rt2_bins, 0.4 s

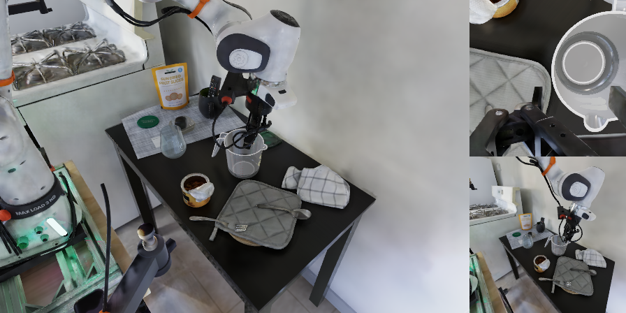R 532 -175 172, -11 18 -98, 77 64 3, 60. Camera 86 -670 691, 47 59 -66, 78 -63 -1

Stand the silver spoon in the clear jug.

0 130 90 128 133 132 127 67
